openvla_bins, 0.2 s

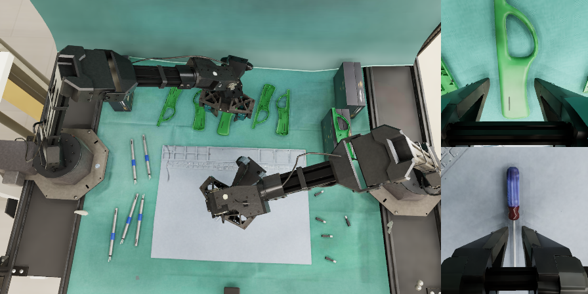R 30 153 870, 15 17 97, 74 64 -22, 14. L 17 -95 965, 0 34 94, 97 25 -9, 50. Camera 890, 0 -33 -94

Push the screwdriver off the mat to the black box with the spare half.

130 126 128 128 133 140 19 128 128 128 128 128 128 193
